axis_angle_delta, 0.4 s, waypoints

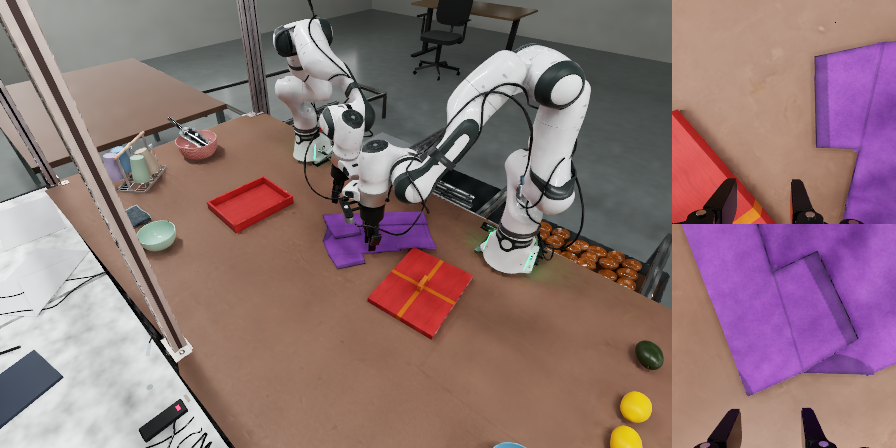R 286 -33 160, -5 -24 -97, 83 53 -17, 41. L 381 215 147, -1 1 -100, -54 -84 0, 37. Camera 1082 759 972, -54 -54 -64, -71 71 0

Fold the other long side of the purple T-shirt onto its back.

right position: 1.2 -7.5 0.5; rotation: 0.11 -0.10 -0.99 20.5; gripper: 4.0
left position: -0.6 -5.8 -3.3; rotation: -0.22 -0.16 0.96 3.2; gripper: 3.6
